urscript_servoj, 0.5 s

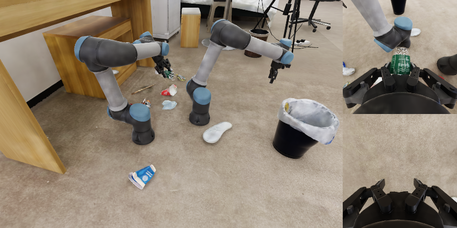R joints -283 -70 90 -108 -90 29, 0 -832 182, 1 3 -100, -75 67 2, 85. L joints -228 -102 117 -101 -125 101, 246 -73 280, -46 -35 -82, -54 84 -6, 58. Camera -853 399 885, 71 -32 -63, -41 -91 0
servoj([-4.9321, -1.2209, 1.5713, -1.8868, -1.5737, 0.5131]) # right
rq_move(0) # right
servoj([-3.9791, -1.7857, 2.0338, -1.7610, -2.1838, 1.7670]) # left
rq_move(80) # left

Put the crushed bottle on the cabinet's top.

servoj([-3.6153, -1.7537, 1.9033, -1.8946, -2.3449, 1.4040]) # left
rq_move(196) # left
